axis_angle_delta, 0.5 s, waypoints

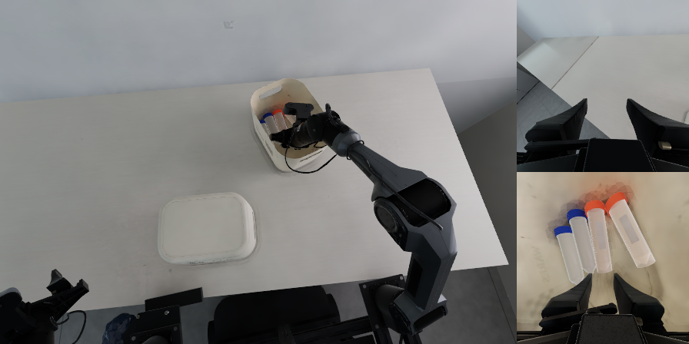R 490 -150 39, 30 18 -94, -10 -97 -22, 38. L 193 435 238, 63 51 -58, 42 -86 -29, 70. Camera 181 9 733, 31 -6 -95, -19 -98 0

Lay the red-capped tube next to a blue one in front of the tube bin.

right position: 1.5 -1.0 -2.0; rotation: -0.98 0.03 0.19 12.1; gripper: 3.8
left position: 0.4 0.0 1.3; rotation: -0.37 -0.85 0.38 5.6; gripper: 7.0
